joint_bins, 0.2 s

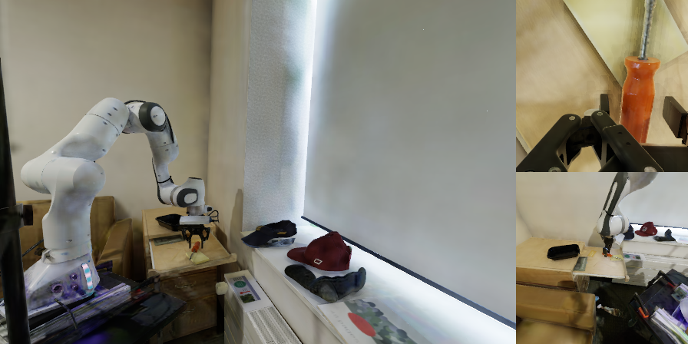R joints 7 41 -5 -120 11 161 -40, 561 10 26, -1 0 -100, -51 86 1, 56. Camera -380 -821 555, 88 46 -12, 46 -89 2

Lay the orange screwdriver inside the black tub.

128 128 128 128 128 128 128 158
